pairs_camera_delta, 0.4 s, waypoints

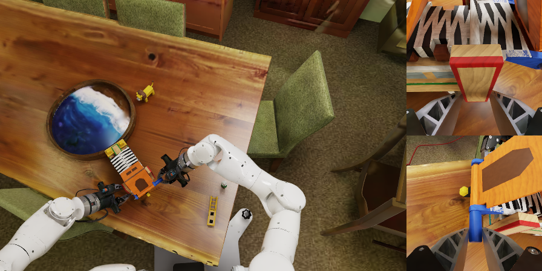R -176 183 1184, -67 47 58, -59 -81 -2, 15. L -324 238 1208, 57 -11 82, 61 72 -33, 31. Camera 1285, -1 -41 -91

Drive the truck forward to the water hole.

R: position x=+1 y=+1 z=+2 grip=+15 | L: position x=+0 y=-1 z=+0 rotation rx=+0.2 ry=-0.2 rz=-0.1 grip=+14
